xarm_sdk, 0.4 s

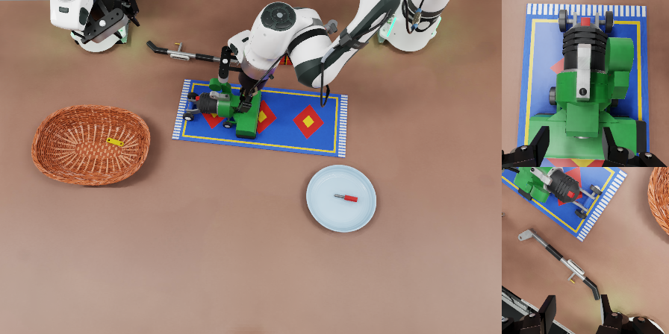R 219 -305 310, -26 16 -95, 47 -84 -27, 50. L 306 -22 108, -2 -26 -97, -99 10 0, 58. Camera 844 27 1039, -33 -2 -94, -2 100 -2
right.set_servo_cartesian([218.9, -304.7, 310.3, -164.1, 8.4, 31.4])
right.set_gripper_position(481)
left.set_servo_cartesian([305.8, -22.4, 108.4, -179.7, -15.1, -96.1])
left.set_gripper_position(549)

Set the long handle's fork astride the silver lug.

right.set_servo_cartesian([215.7, -263.8, 299.2, -163.9, 3.3, 32.0])
left.set_servo_cartesian([327.3, 22.3, 141.5, -178.8, -14.3, -98.1])
left.set_gripper_position(552)
